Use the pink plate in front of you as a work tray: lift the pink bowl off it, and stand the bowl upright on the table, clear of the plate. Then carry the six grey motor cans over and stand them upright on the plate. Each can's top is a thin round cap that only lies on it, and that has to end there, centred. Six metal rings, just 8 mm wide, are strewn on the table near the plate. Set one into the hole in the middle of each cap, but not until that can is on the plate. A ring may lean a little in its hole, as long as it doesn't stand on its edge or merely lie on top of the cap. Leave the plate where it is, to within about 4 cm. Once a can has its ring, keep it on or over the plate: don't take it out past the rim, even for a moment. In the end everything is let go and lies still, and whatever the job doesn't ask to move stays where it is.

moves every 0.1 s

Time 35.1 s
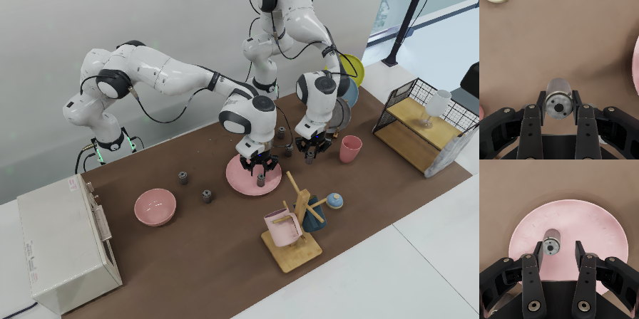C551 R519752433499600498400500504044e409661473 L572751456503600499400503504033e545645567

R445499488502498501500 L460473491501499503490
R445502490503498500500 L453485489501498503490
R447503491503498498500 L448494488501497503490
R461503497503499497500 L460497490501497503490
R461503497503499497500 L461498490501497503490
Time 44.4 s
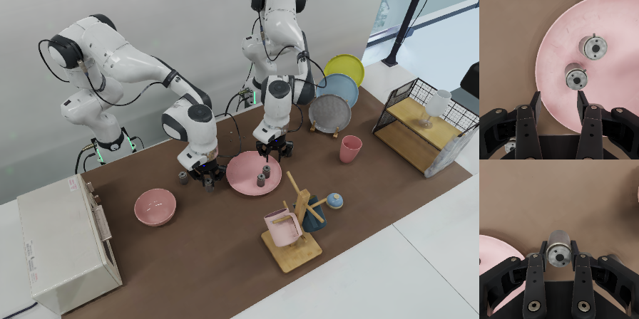C551 R476748420500600498400500503032e381642482 L537752452502600499400502501044e538646566

R539487520 L527500547501502503500
R544496521 L526502547501502503500
R549502521503499502490 L525503544
R551505519503499502490 L523504541
R552506517502499502490 L521506538498501502500
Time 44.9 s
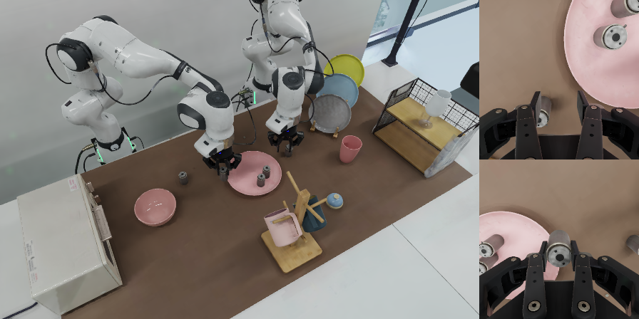C551 R490745430501600498400501503032e386644481 L548752465502600502400502501044e538642575

R550514515 L518507535498501502518
R548520514 L515507532498502502518
R544525513502500502490 L512507528498502502516
R535531509503500502490 L509506523498502502500
R527532505 L506505519498501502500
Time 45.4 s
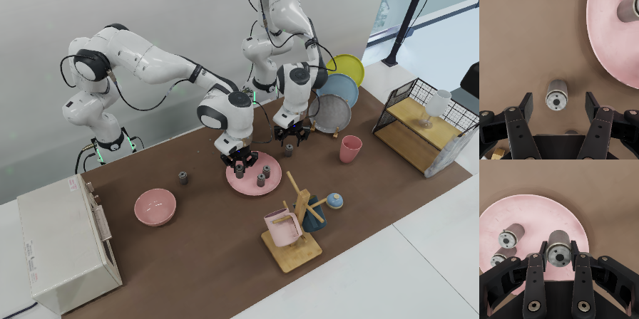C551 R504752436500600499400500503032e396650478 L554755473502600501400502501062e537640581

R520531501 L503504516498501503500
R516525498 L502503514498502503500
R514521498 L500501511498502502500
R513516499 L499501509498502502500
R513514500 L498500508
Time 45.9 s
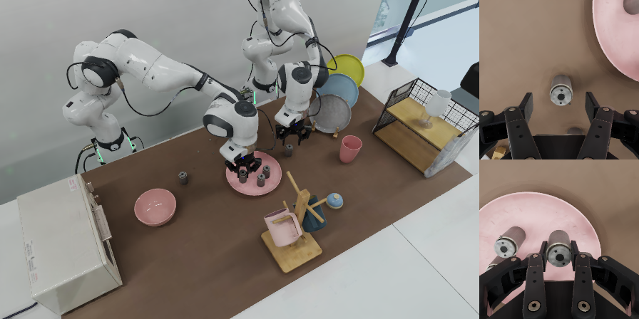C551 R507760437499600500400499503032e401654476 L556756475502600501400502501062e537639582

R512513500 L498500507
R512513500 L498500507
R511511499 L498500507
R511511498 L498500507
R511512498 L499500505
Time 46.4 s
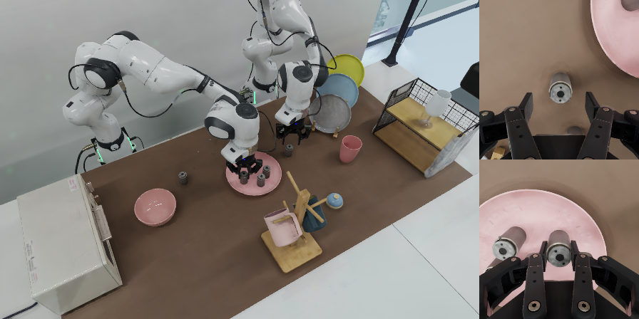C551 R508763438499600500400499503032e402655476 L556756477500600500400500503062e537639584

R511510498 L498499503
R510508498 L498500500
R510506498 L498500499
R509505498 L498501498
R509504497 L499501498
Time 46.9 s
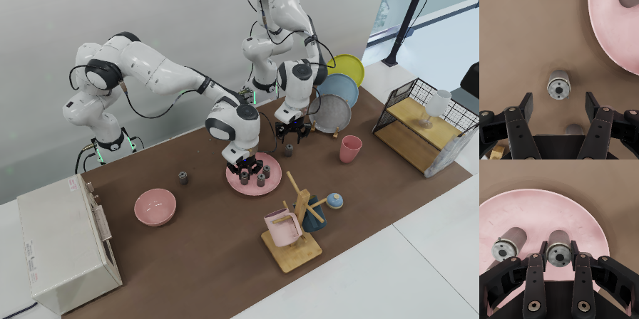C551 R508764438499600500400499503032e403655475 L555755478500600499400500503062e536639585

R508504497 L500501498
R508504498 L501501498
R505504499 L501501498
R503503500 L500501498
L500501498
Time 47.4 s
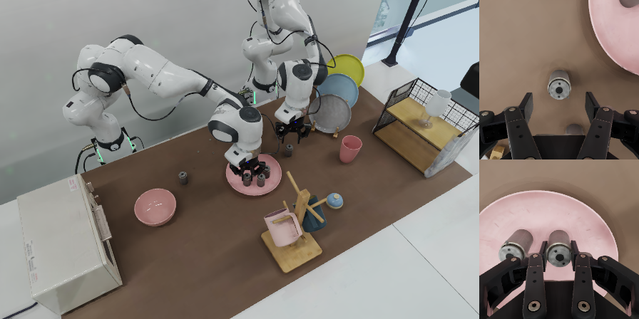C551 R511765437499600500400499503032e405657474 L555755478500600499400500503062e536639585

R498498500 L500501498
R497497500 L500501498
R496498500 L500501498
R496498500 L500501498
R496498500 L500501498
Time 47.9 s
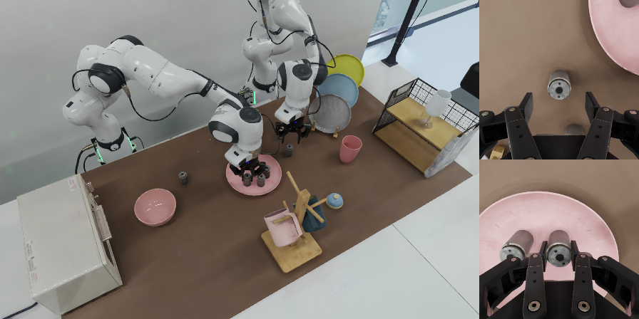C551 R511765437499600501400499503032e405657474 L555755478500600499400500503062e536639585

R497498501 L500501498
R498498501 L500501498
R498498501 L500501498
R498498501 L500501498
R498498500
R498498500
R498499500
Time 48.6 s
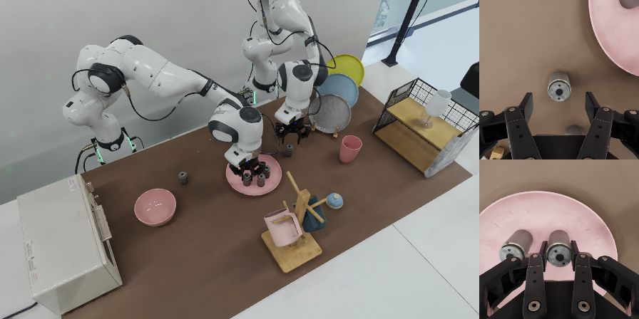C551 R511765437499600501400499503032e405657474 L555756477500600499400500503062e537639584

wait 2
R498501501
R498501500
R498503501 L500508501
R499504500 L499515501
R499504500 L499516501
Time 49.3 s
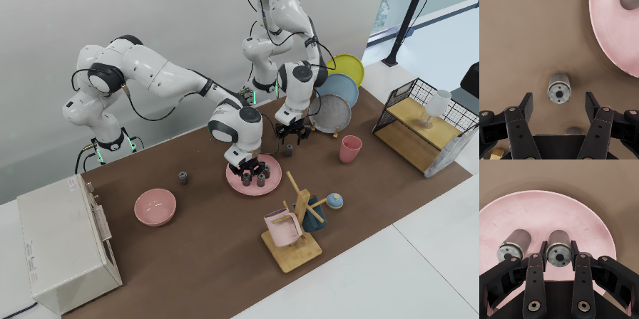C551 R510765437499600501400499503032e405657474 L555757477500600499400500503062e537639583

R500503500 L499519502
R501502499 L499518503
R502502499 L499516503
R502502499 L499514504
R502502499 L500513504
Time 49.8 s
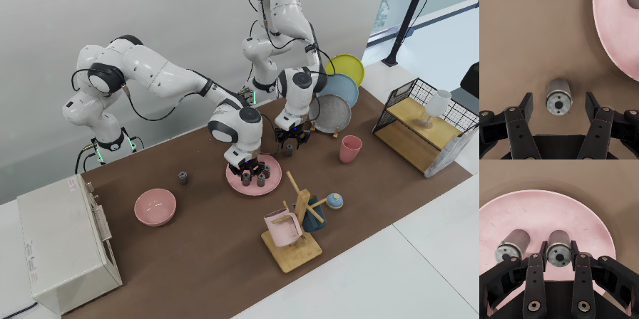C551 R510766438498600501400498503032e405657474 L555763476499600500400499503062e538640580

R502502499 L500512505
R502502499 L500512505
R502502499 L500510505
R501502499 L500507505
R501502499 L500504504
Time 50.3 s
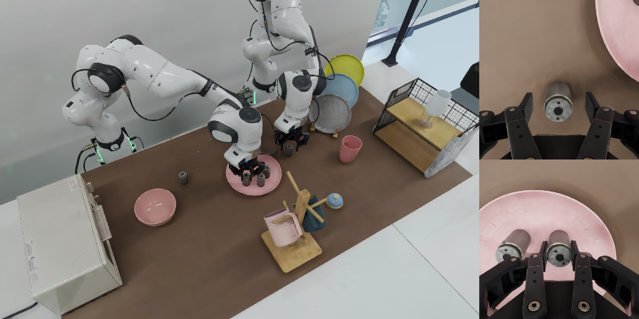C551 R510766438499600501400499503032e405657474 L555766476498600500400498503062e539641578

R501502499 L501503504
R501502499 L501502504
R501502499 L501502505
R501502499 L501501504
R501502499 L501499503
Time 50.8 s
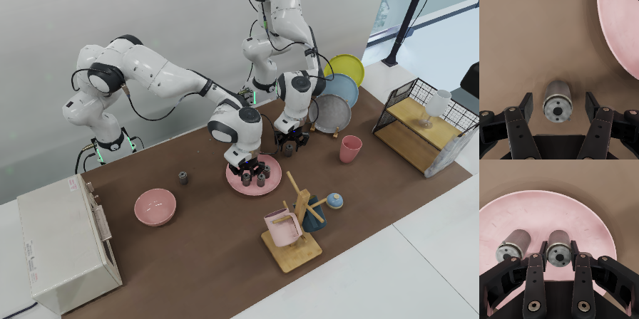C551 R510766437499600501400499503032e405657474 L555767477499600500400499503062e539641578

R501502499 L501498502
L501497501
L500497501
L500497501
L500497501
L500497501
L500498502
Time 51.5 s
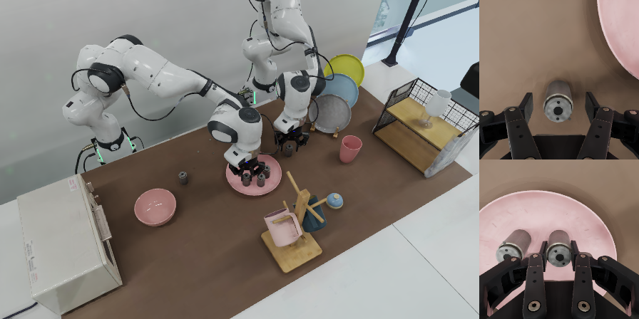C551 R510766437499600500400499503032e405657474 L555766477500600499400500503062e539641579

L500499502
L500500502
hold
hold
hold
hold
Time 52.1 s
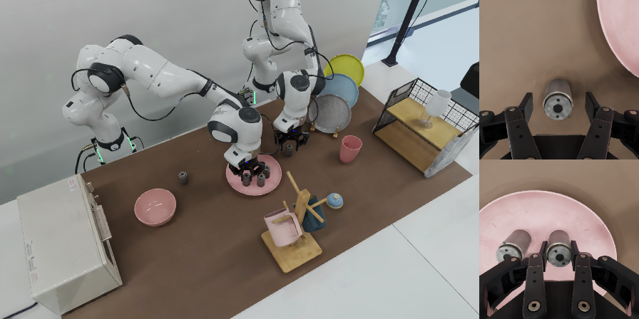C551 R510766437499600500400499503032e405657474 L555766477500600499400500503062e538640579

R500502500500500500514 L500500500501500500460
R500502500500500500512 L500500500501500500460
R500502500500500500512 L500500500501500500460
R500501500500500500506 L501500500501500500460
R500499502 L501500500501500500467
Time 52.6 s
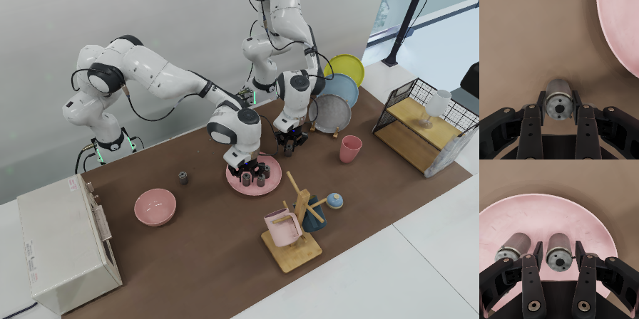C551 R510767437500600500400500503045e405657474 L555766477500600499400500503032e538640579

R501497503 L501500500501500500467
R501497503 L501500500501500500467
R501497503
R500497502
R500497501
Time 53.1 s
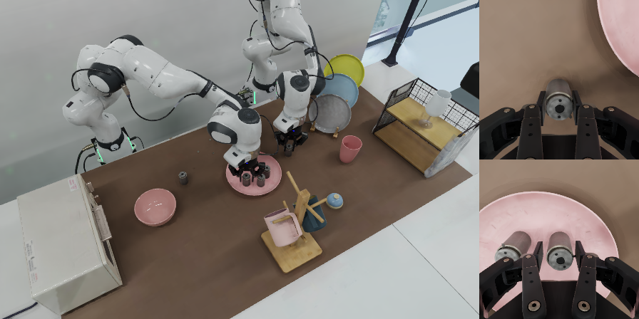C551 R510767437500600500400500503044e405657474 L555766478500600500400500503032e538640579

R500497501
R500486500 L500492498
R500476500 L500483498
R494464501 L500468497
R487457502 L500455497
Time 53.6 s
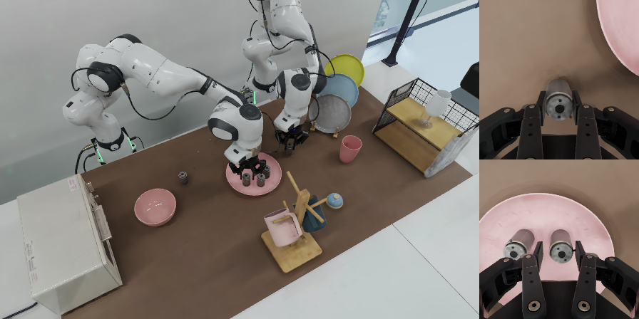C551 R510761437499600500400499503044e403656475 L555763477500600502400500503032e538640580

R472464504 L494450496
R459474505 L488450494
R450486506 L483456492
R442495507 L472470486
R440499508 L464482481
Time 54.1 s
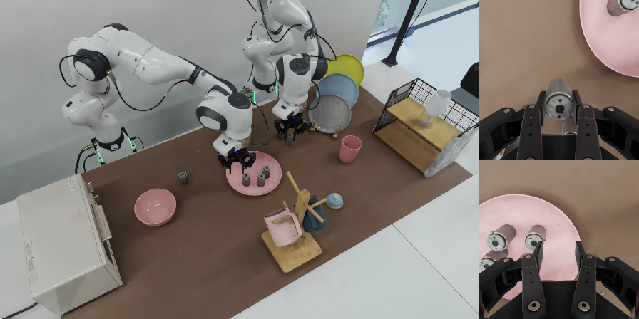C551 R498752436497600498400497502044e394649479 L552746475502600501400502503032e535639586

R442500508502501497500 L458492477
R442500508502501497500 L455499474
R442500509502501497500 L455504471
R444499509502501496500 L457507469
R444500508502501496518 L461516470
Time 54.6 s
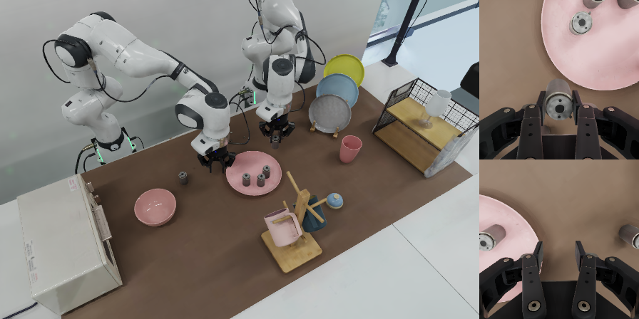C551 R480752437496600498400496502045e382642485 L537744468502600500400502503032e534639582

R444501508502501496518 L465524471
R445502508502501496517 L469529473
R446504508502501495500 L475534475
R450505507502501495500 L481535478
R455505507502501495500 L486533481
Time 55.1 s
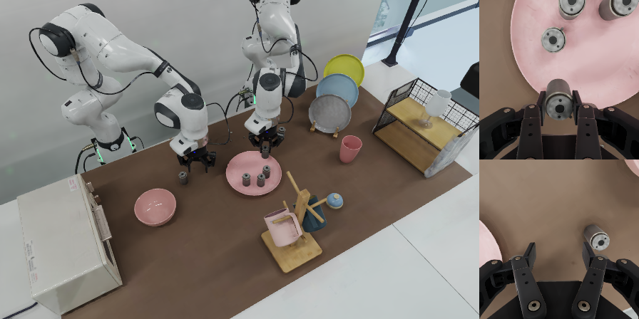C551 R462754438495600499400495501062e371638492 L528754463502600502400502503033e535642573

R468503506501502495500 L490524484498500502490
R474502506501502495500 L491519486497500502490
R478502506501502496500 L491515487497500502490
R479502505502501496500 L491513488497500501490
R481502503502501496500 L491513489
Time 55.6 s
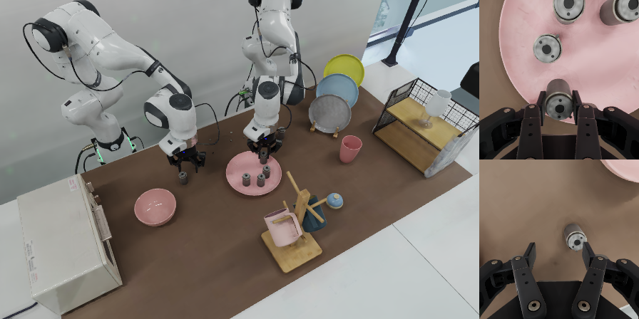C551 R453755439495600499400495501062e365637496 L527760461501600502400501502033e536644569

R483502503502501495500 L491513490
R488501503501502495500 L492511490
R489500503501502495500 L492510490
R489500503501502495500 L493509491
R487500503501501495500 L493509491
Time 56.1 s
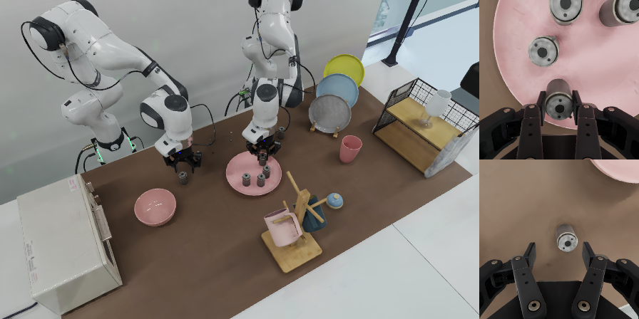C551 R450756439495600499400495502062e363637497 L526762461501600502400501502033e536645568

R487500503501501495500 L493509491
R490499503501501495500 L493508491
R492499503501502495500 L493507491
R495498503501502495500 L493506491
R496498502502502496500 L494505491
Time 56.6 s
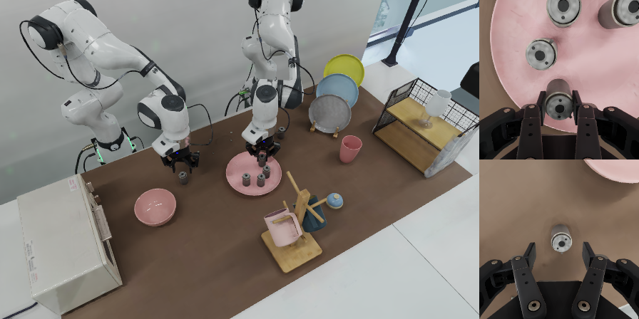C551 R448756439496600498400496501062e361636498 L526763460501600501400501502033e536645567

R496499502502502496500 L495505493
R496499502502502496500 L497503495
R496499501501501496500 L499501497
R496498501 L501499498
R498498502 L502498499
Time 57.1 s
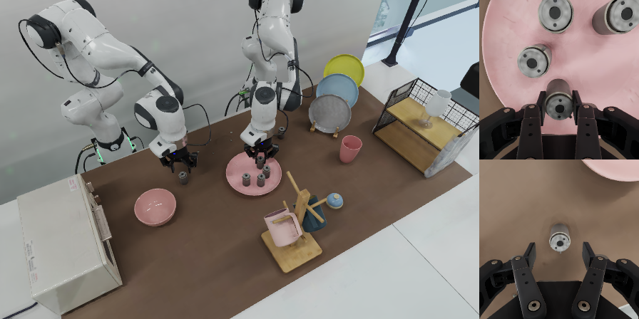C551 R447756439499600500400499503062e360636499 L524764459500600500400500502033e536645566

R499499502 L502498499
hold
R502501500
R502501500
R503501500
R503501500
R503501500
R503501500
R503501500
R503501500
R502510500 L500502502
R502517500 L500504502
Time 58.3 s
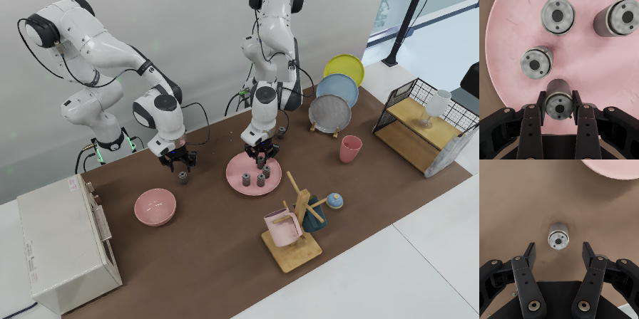C551 R447756440500600500400500502062e359636500 L525764458500600499400500502033e536645566

R502519500 L500504502
R501521500 L500504501
R500520500 L500503501
R499517500 L500502501
R499515500
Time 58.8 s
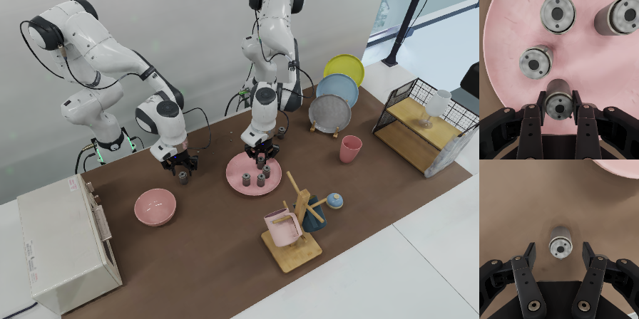C551 R447762439500600500400500502062e362637497 L525765459500600500400500502033e537646565

R499513500
R499513500
R498513500
R498512501
R498509501
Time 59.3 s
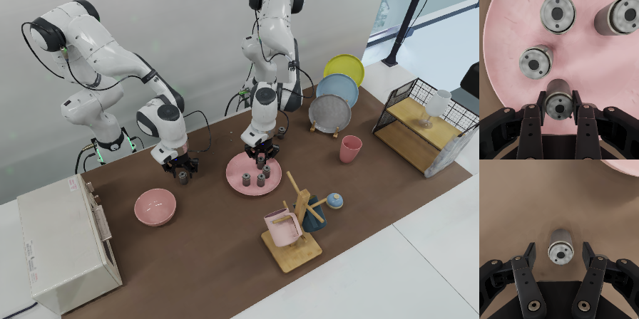C551 R447766439500600500400500502062e364637496 L525765459500600500400500502033e537646565

R498506500
R499504500
R499503500
R499503500
R499502500
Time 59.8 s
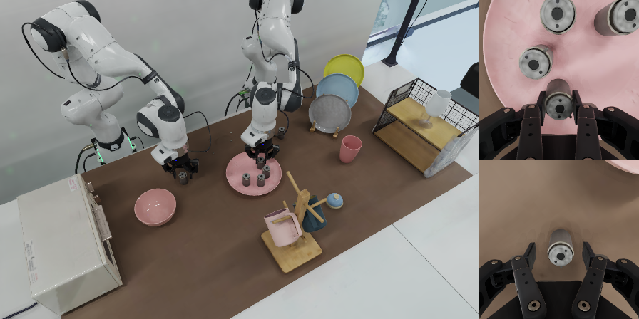C551 R447767440500600501400500502062e365637495 L525765459500600500400500502033e537646565

R499502499
hold
hold
hold
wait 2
R499499499499500501460 L500501500500500500514
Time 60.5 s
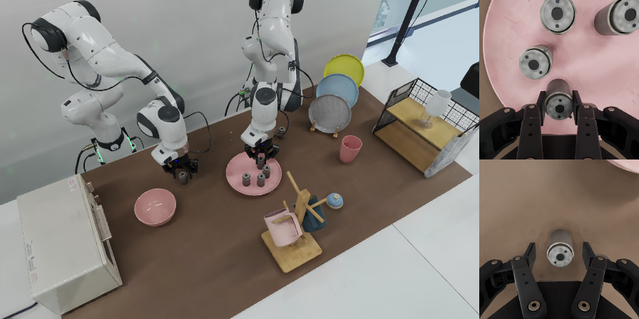C551 R447767440500600501400500502061e365637495 L525765459500600500400500502033e537646565

R499499499499500501460 L500501500500500500511
R499499499499500501460 L500501500500500500511
R499499499499500501460 L500501501500500500506
R499499499499500501468
R499499499500500500468 L500498499
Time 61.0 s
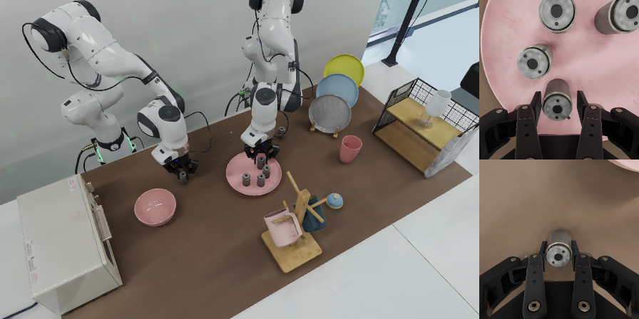C551 R447767440500600500400500503033e365637495 L524766459500600500400500502044e537646565

R499499498500500500468 L500498499
R499499498 L500498499
R499499498 L500498499
R499499498 L500498499
R499499498 L500498499
R499489499 L500487499
R499480500 L500476499
R500462502 L503465506
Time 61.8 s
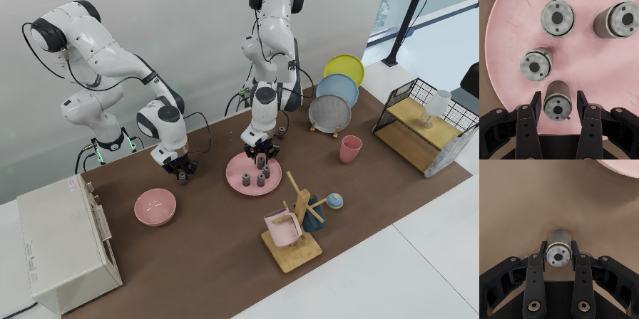C551 R447766439499600500400499504033e364637496 L525763458500600499400500502044e536645566

R500446503 L506457514
R511442505 L512463528
R521444507 L517472539
R528454510 L520483546
R538471513 L522493551
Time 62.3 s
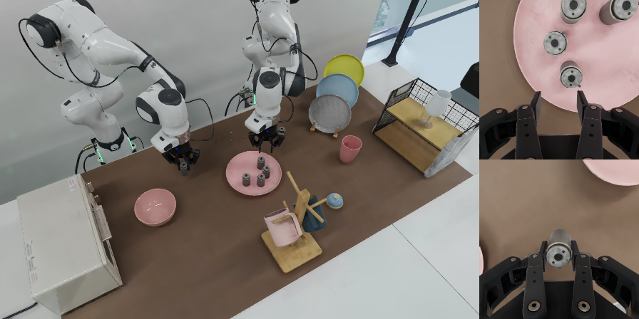C551 R452748438500600499400500503033e360636500 L530752464502600499400502502044e535641576

R546484515 L521498553
R552494515 L520499552
R544500513 L514499541
R546503512503499501490 L514500540
R548503511503499502490 L514501540499501503500
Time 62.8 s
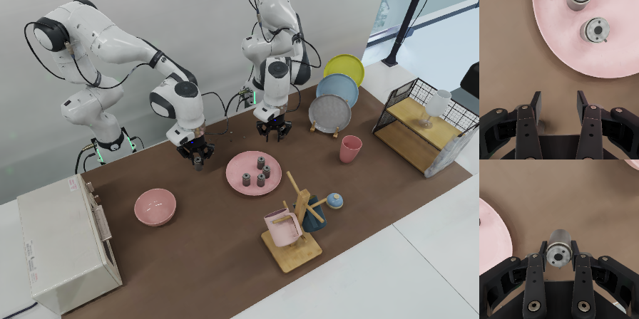C551 R465746441501600498400501503033e367637496 L537752479502600501400502502044e533638588

R553501511 L516502543499501503500
R545500511 L513501535498500503500
R547500512 L513502534498500502518
R548500512 L512503534498500502518
R553500513 L512505537498500502516
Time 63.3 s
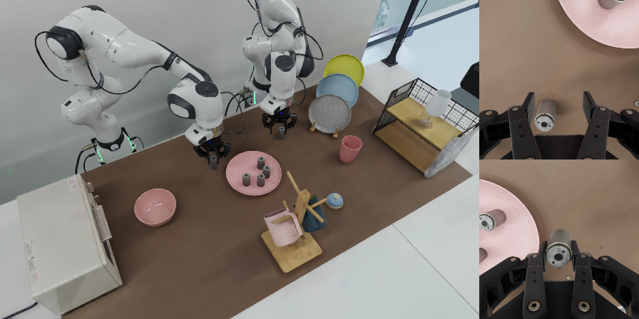C551 R480746443500600499400500503033e377640489 L543753490502600502400502502060e531637597

R544500512 L509504530498500503500
R545507512 L508504528498500503500
R545514512 L508503526498501502500
R549518513 L508504526498501502500
R539515513 L505503520498500502500
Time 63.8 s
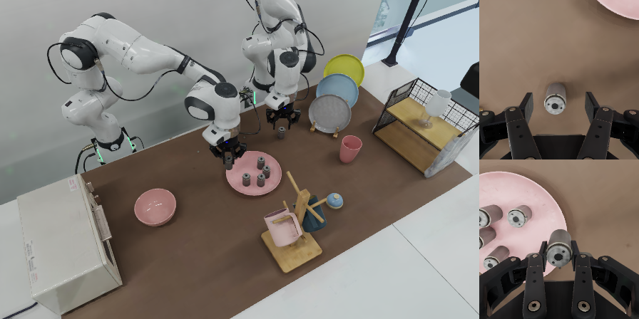C551 R494749445500600499400500503033e387644484 L548755498502600502400502503062e530637603

R532521512 L504503518497500502500
R524525510 L502502515497500502500
R519526509 L501502514498500502500
R517523509 L501501513498500503500
R516520510 L500501510498501503500
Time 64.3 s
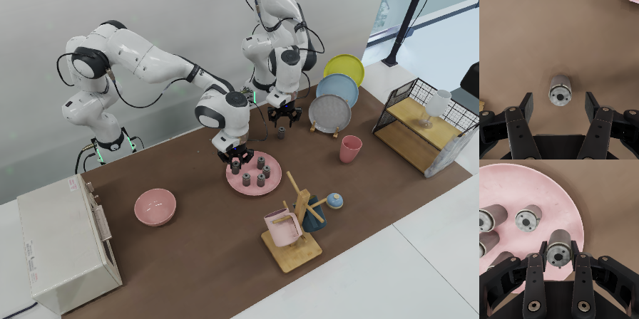C551 R500758446499600501400499503033e394648480 L549756501502600502400502502062e529637606

R516516510 L499500508498501503500
R515513510 L498500506498500502500
R514511510 L497500505498500502500
R513510509 L497500505498500502500
R512509509 L497500505498500502500
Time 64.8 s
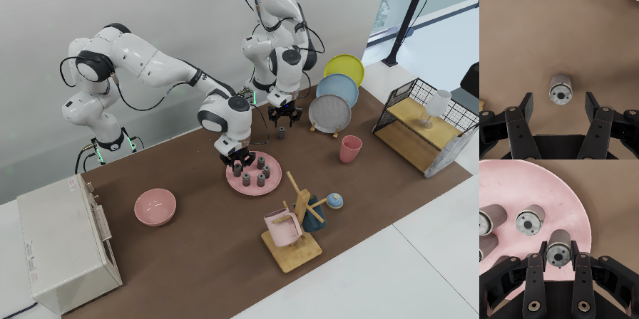C551 R501762446499600501400499503033e397650478 L549756502501600501400501503062e529638607

R512509508 L498499505
R513510508 L499499504
R512508508 L499499503
R512506509
R511504509
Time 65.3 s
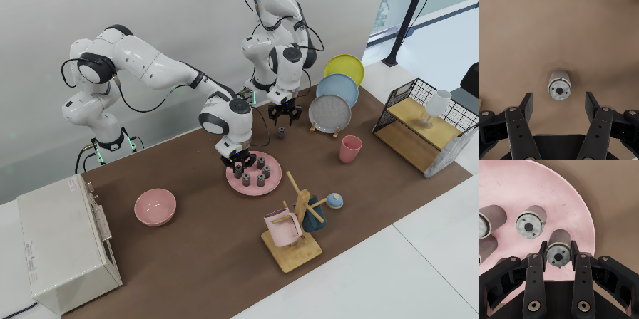C551 R502764446499600501400499503033e398651478 L549756504500600500400500503062e528638610

R510502508
R510501508 L500501498
R509502508
R508502507
R505502504
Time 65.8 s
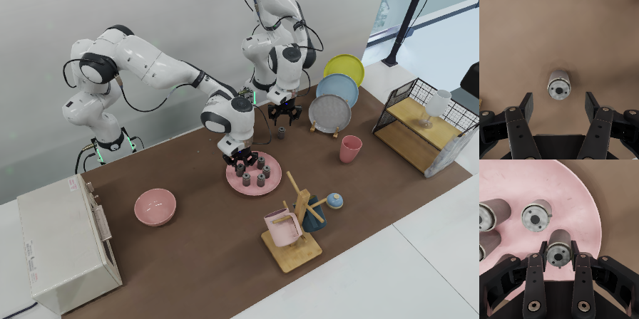C551 R504764449499600501400499502033e399651478 L549756504500600500400500503062e528638610

R503502501
hold
R499500498
hold
hold
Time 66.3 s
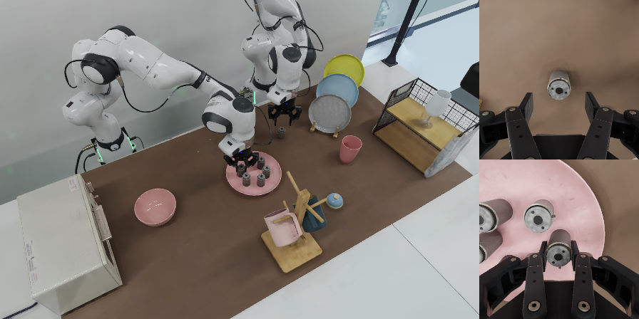C551 R505765448499600500400499502033e400652478 L549756504500600500400500503062e528638610

hold
hold
hold
hold
hold
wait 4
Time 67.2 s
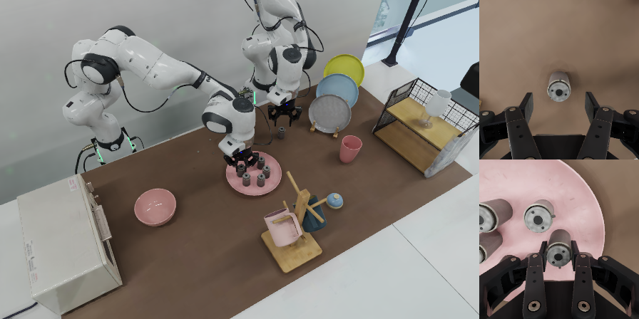C551 R505765448499600500400499502033e400652478 L549756503500600500400500503062e528638609

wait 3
R499501501 L500508501
R499502500 L500515501
R499503500 L500517501
R499503500 L500520502
R499503500 L500519503
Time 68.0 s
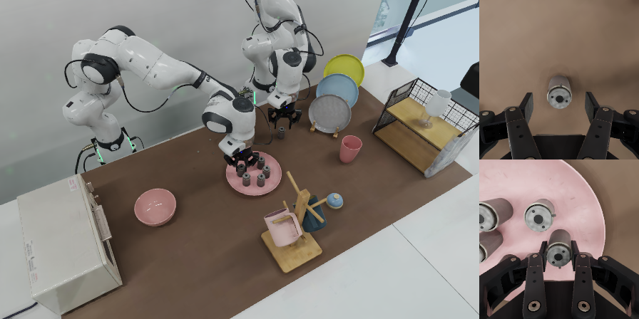C551 R505765448499600500400499502033e400652478 L549760502500600500400500503062e529637606

R499503500 L500517503
R499503500 L500515504
R499503500 L500513504
R499503500 L500512504
R499502500 L500512504
